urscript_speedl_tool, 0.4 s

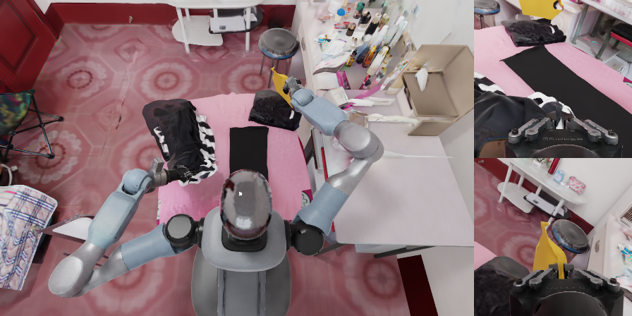R 257 991 959, -6 50 86, 82 -47 33, 9. L -183 1060 477, 66 61 43, 66 -22 -72, 10. Camera 1259, -1 89 45, 100 1 0

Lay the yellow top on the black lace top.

speedl(in_tool([-0.034, -0.136, 0.012, 0.04, 0.02, -0.15]), a=5) # right
rq_move(255) # right
speedl(in_tool([0.000, 0.000, 0.000, 0.00, 0.00, 0.00]), a=5) # left
rq_move(255) # left
